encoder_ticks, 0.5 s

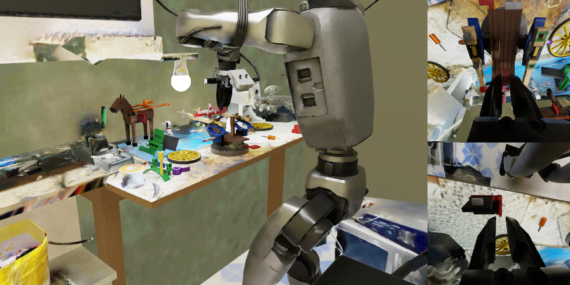R joints -87 -95 108 -15 -65 -49 11, 168 -255 64, 0 4 -100, -19 98 4, 14. L joints -101 46 -89 -9 12 -25 -70, 251 28 120, 14 -3 -99, 18 98 -1, 10. Camera -363 749 302, 64 -71 -29, -74 -67 0
1059,972,3274,1873,1305,1492,2174,14,903,2574,1036,1945,2183,1763,1252,10

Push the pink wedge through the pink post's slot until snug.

1059,972,3274,1873,1305,1492,2174,15,908,2557,1034,1979,2196,1756,1263,0
